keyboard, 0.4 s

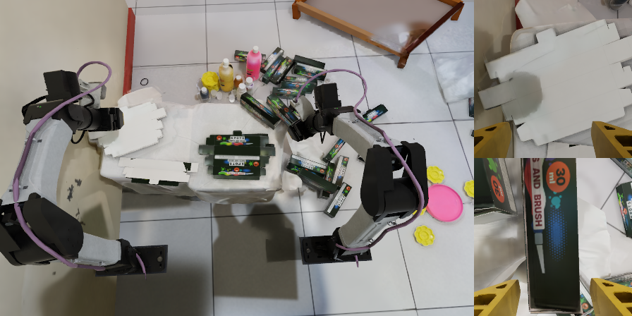R 215 826 381, -26 91 31, 80 2 60, 51. L -385 705 348, -2 91 41, 100 0 5, 59. Camera 846, 0 95 31, 100 0 0

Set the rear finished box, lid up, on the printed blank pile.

R> d1 x7
